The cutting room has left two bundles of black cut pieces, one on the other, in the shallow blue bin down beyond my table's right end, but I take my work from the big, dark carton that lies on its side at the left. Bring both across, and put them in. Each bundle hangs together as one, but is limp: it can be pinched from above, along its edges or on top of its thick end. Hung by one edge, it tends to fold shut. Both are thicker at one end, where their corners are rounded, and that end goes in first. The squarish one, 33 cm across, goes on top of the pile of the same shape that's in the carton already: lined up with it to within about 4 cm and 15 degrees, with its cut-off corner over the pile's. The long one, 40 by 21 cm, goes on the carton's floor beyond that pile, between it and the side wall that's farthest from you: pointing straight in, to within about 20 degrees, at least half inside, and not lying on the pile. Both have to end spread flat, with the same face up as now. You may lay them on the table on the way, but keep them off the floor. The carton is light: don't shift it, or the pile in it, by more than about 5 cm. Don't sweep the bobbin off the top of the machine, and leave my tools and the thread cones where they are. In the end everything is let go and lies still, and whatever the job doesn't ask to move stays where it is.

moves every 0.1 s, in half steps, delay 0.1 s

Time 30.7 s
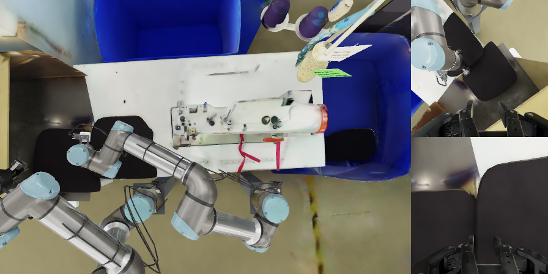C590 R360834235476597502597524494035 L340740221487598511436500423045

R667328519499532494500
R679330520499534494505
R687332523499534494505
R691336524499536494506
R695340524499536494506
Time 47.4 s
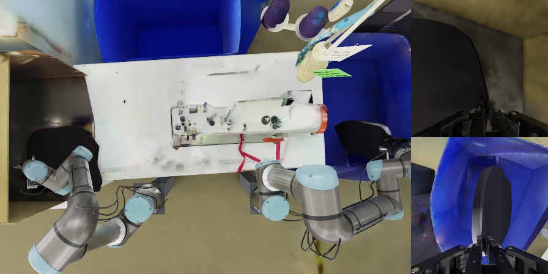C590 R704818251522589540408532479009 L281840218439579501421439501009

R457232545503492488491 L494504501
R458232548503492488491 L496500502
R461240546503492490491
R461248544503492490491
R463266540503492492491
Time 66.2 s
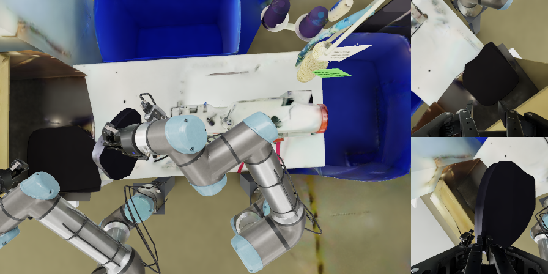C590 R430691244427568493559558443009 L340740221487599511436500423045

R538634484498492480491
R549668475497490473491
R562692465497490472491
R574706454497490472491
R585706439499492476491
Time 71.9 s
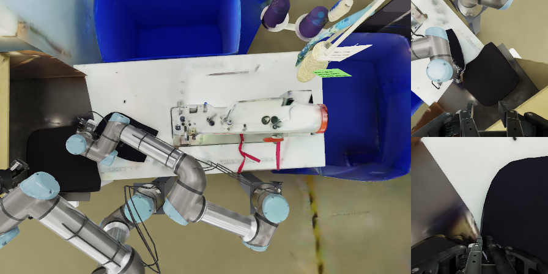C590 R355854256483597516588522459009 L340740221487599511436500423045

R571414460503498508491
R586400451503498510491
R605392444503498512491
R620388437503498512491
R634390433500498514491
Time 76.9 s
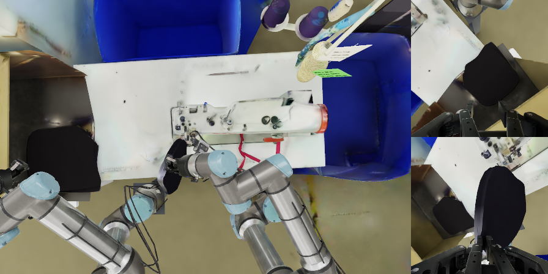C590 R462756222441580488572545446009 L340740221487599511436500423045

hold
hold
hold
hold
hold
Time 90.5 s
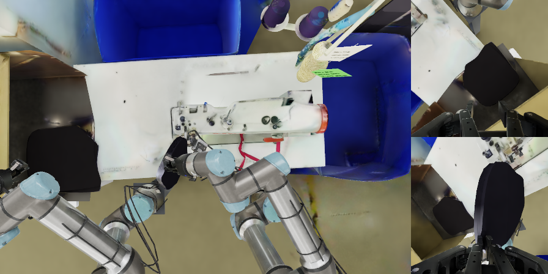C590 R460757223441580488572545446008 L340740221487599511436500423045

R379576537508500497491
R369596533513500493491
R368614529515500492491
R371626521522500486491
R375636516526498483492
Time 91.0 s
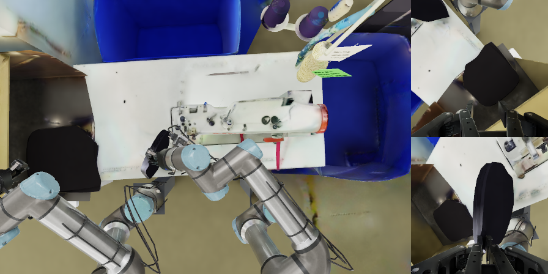C590 R443768228443582491573545449008 L340740221487599511436500423045

R380642512529498479492
R382644511529498477491
R384646511527500477492
R386646513527500477492
R386650515525500479492
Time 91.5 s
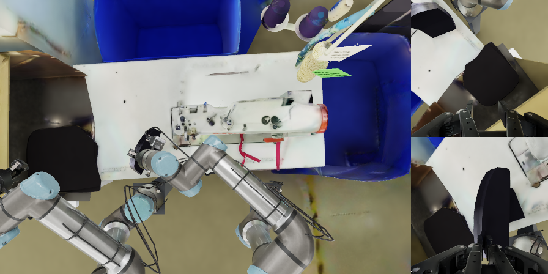C590 R425789230452588503578544455008 L340740221487599511436500423045

R386648515523500478492
R385648517523500478492
R383648519521500478493
R380640525518500480493
R376634530516502480500
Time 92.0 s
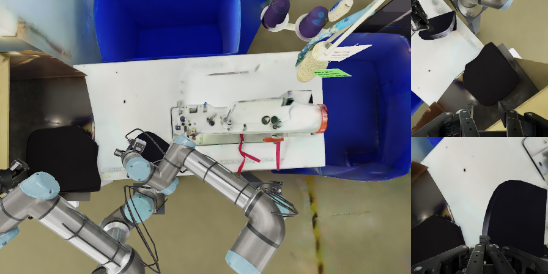C590 R407811233462592513583540460001 L340740221487599511436500423045

R371618540512502481500
R500500500500500500500
R500500500500500500500
R523482493
R515490496
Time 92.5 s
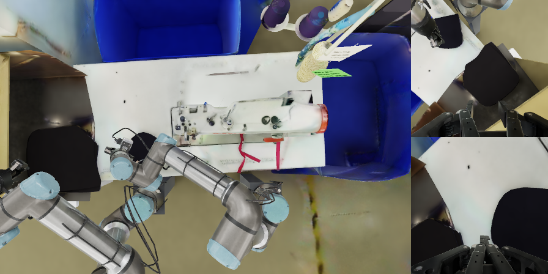C590 R397822236468593518585537462000 L340740221487599511436500423045

R506498499
hold
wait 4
R506490501
R512478501498502498500
R528448505496506496514
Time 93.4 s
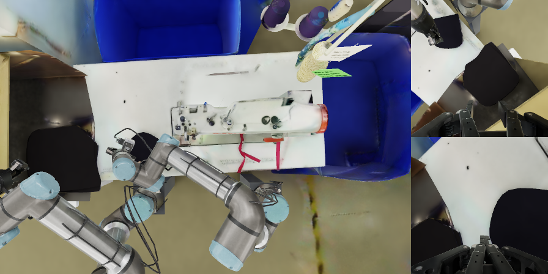C590 R398821236467593518585537462000 L340740221487599511436500423045

R543422509495508491509
R565380515491512489520
R584350520489516487520
R606328524488518483520
R622316526486520482521
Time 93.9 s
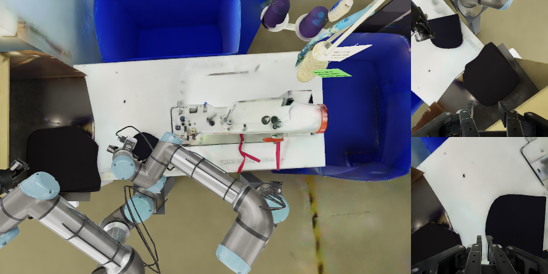C590 R406808237472595516584532457014 L340740221487599511436500423045

R642318526486520480524
R660324528486520482522
R682342529490532485516 L506508503500506500500
R698360531493542489513 L514514504500510500500
R716384531497554494505 L535534508498522500500
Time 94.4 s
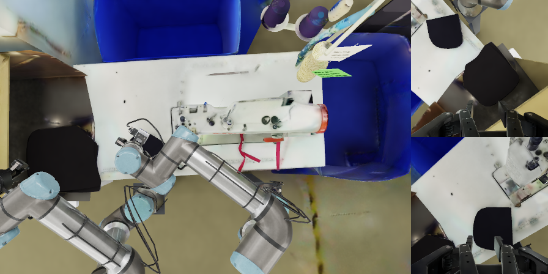C590 R427782242483598512581521445041 L340740221487599511436500423045

R730402532500560498500 L553552510496532500500
R742426532502564500500 L581578515494546497500
R748442530504564500500 L602600520492558497500
R752454531504564500500 L622618522490568497500
R754462531504562500500 L634630525490576497500
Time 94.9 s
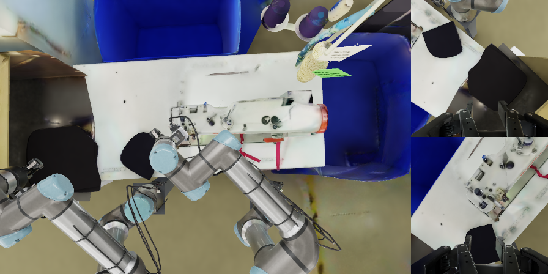C590 R462767247488598516561520423044 L349748223489599511423499437045

R756468529504562500500 L640636524488580499500
R756470529504562502500 L642640524488582499500
R756472529504562502500 L644642524488584499500
R757472527504562502500 L644642524488584497500
R757472527504560502500 L644642524488584497500
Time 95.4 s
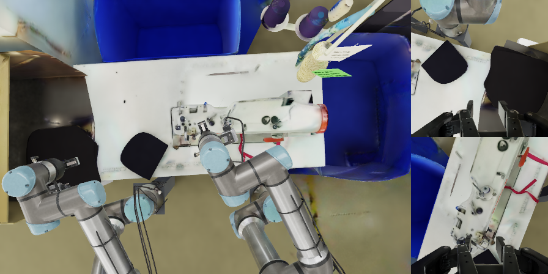C590 R501761252493597521533522408044 L370769227495600508404497473045

R757472527504560500500 L644642524488584497500
R753472527504560500500 L644640524488582497500
R749472526504558500500 L642640522490580497500
R723476523504554500500 L626626520490572499500
R701478521504548500500 L615612517492566499500
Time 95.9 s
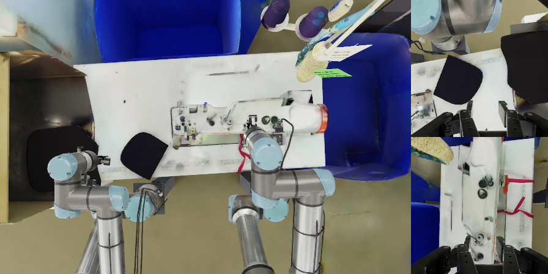C590 R539757257500597525503525403044 L392790231499600503401498516045

R655484514504538500500 L589588514494552499500
R619488512502528500500 L567566510494540499500
R576492507502518500500 L544544505496526500500
R546496503500510502500 L526526503498514500500
R524496503 L514514502498508500500
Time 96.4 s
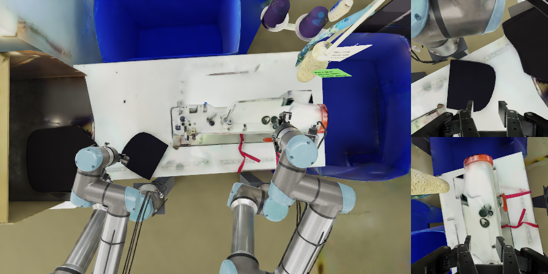C590 R561755260504596526485526405044 L404802233500600500409500541045

R512498501 L506506501
R504498500 L504504500
hold
hold
hold
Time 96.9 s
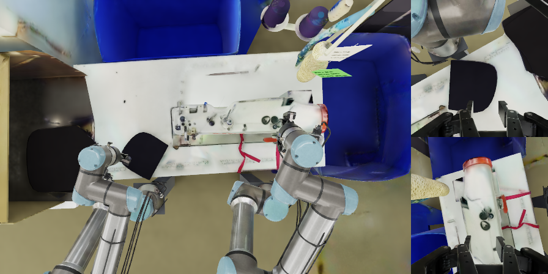C590 R564754260504597526483526405044 L406804233500600500410500543045

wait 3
L496512504
L491524505500502500500
L480560514500506500500
L469594521500510500500
L458634529500514500500
L450664535500518500500
L450682535500520500500
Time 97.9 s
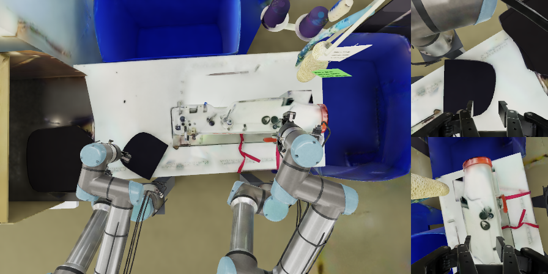C590 R563754260504597526483526405044 L403814236500600499412500547045

L450692533500520500500
L459688526500516500500
L466680518500510500500
L477658511500506500500
L485636504
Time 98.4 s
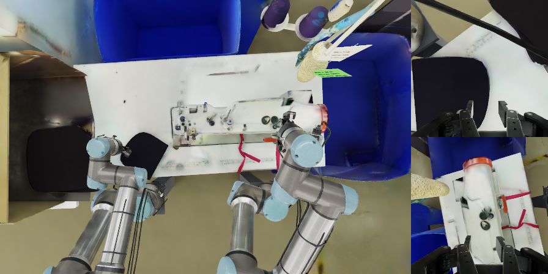C590 R564754260504597526483526405044 L396842241500600499416500554045

L492602501
L494574499
L496548500
L498532500
L498518500
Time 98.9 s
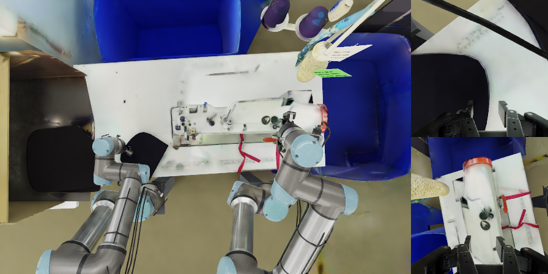C590 R564754260504597526483526405044 L395857241500600499417500555045

L500510500
L500504500
hold
hold
hold
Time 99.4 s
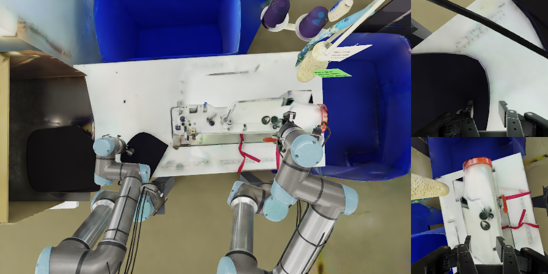C590 R564754260504597526483526405044 L395859241500600499417500555045

L500502500
L498504500
L498506500
L498504500500500500460
L500504500500500500460
L500502500500500500460
hold
L500500500500500500463
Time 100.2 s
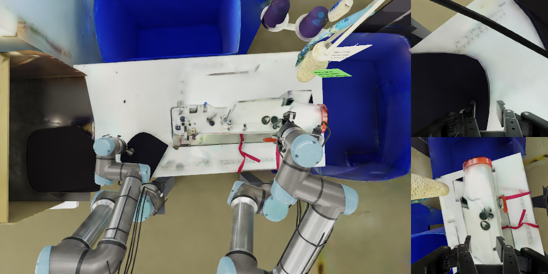C590 R564754260504597526483526405044 L395859241500600499417500555030

L500500500500500500478
L500500500500500500493
hold
hold
hold
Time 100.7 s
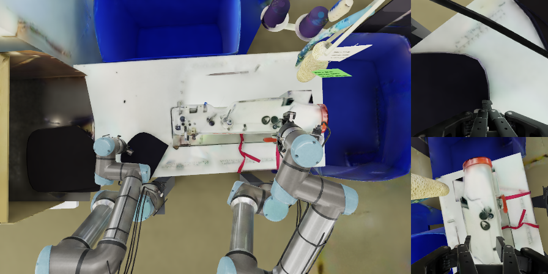C590 R564754260504597526483526405044 L395859241500600499417500555001

hold
hold
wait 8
L500500500500500500540
L500500500500500500540
L500500500500500500540
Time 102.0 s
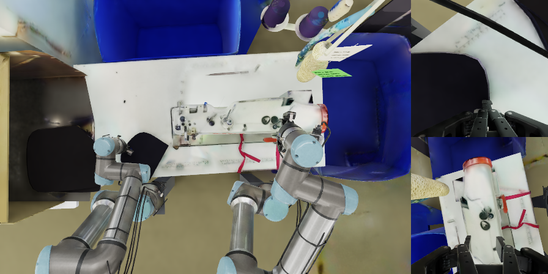C590 R564754260504597526483526405044 L395859241500600499417500555001

L500500500500500500540
L500500500500500500533
L500500500500500500518
hold
hold
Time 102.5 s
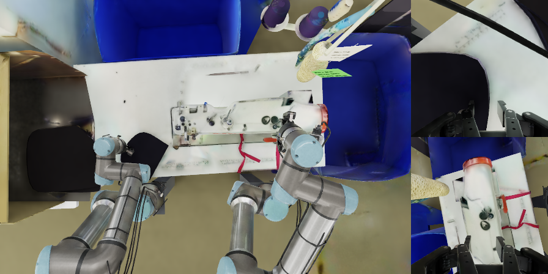C590 R564754260504597526483526405044 L395859241500600499417500555041

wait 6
L500502500
L500504500
L500506500
L500506500
L500508500
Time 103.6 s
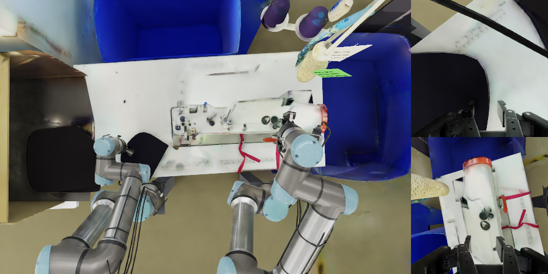C590 R564754260504597526483526405044 L395860241500600499417500555041

L500508500
L500508500
L500508498
L500506498
L500506498
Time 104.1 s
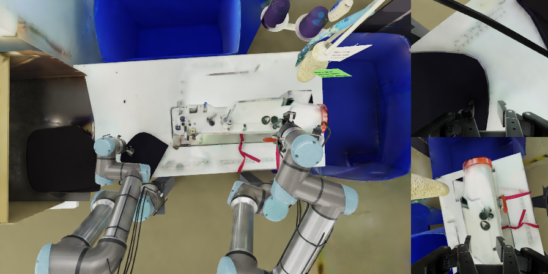C590 R564754260504597526483526405044 L395860242500600500417500555041

L500506498500500500460
L500506498500500500460
L500506498500500500460
L500506498
L500506498500500500467
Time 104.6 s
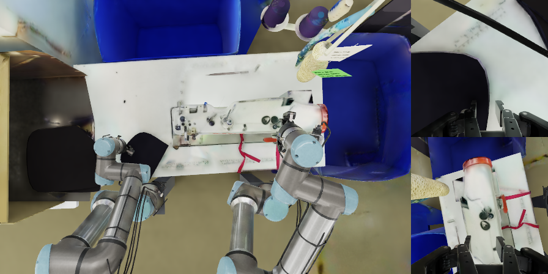C590 R564754260504597526483526405044 L395860241500600500417500555026

L498500496498500500482
L500500498500500500491
L500498498500500500491
L500498498500500500491
hold
hold
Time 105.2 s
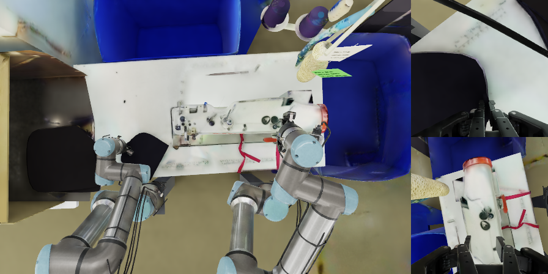C590 R564754260504597526483526405044 L395860241500600500417500555009

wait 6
L500496502
L500490502
L502478504502502502492
L503464506
L509444509503502506492
